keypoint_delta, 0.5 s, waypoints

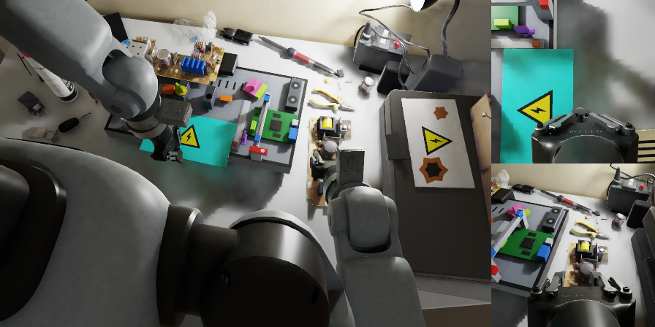R 182 759 355, 3 71 71, 100 -6 1, 41. L -152 799 351, 15 99 -3, -22 1 -98, 0. Camera 865, 0 92 40, 100 0 0

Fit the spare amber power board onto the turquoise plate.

R516516511500510492516518474 L500500500500500500500500500
